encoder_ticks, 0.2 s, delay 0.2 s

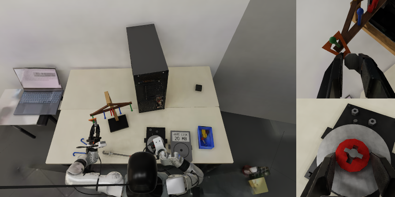R joints -23 -43 31 -41 84 48 -59, 256 -61 53, 70 26 -67, 36 -93 0, 46. L joints -60 99 -99 -4 -12 -40 81, 298 271 257, 84 -12 52, 34 -63 -70, 21. Camera -83 -37 1147, 53 2 -85, -1 -100 -3
1785,1555,2403,1584,3004,2597,1372,46,1360,3173,917,2004,1915,1598,2966,21

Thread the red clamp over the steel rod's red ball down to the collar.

1786,1555,2403,1584,3004,2596,1372,1,1358,3174,918,2003,1912,1599,2964,38
